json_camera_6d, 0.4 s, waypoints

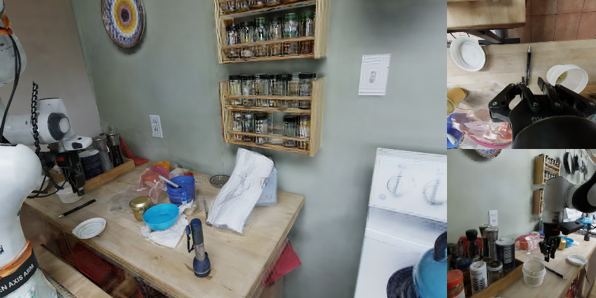R -545 159 951, 8 93 35, -79 -16 60, 40. Camera 508, -8 -93 -35
{"arm": {"position": [-0.545, 0.159, 0.951], "rotation": [-0.614, 0.321, -0.721, -0.785, -0.160, 0.598], "gripper": 0.040}}

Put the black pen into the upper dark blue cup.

{"arm": {"position": [-0.542, 0.209, 0.968], "rotation": [-0.615, 0.321, -0.720, -0.785, -0.161, 0.598], "gripper": 0.040}}
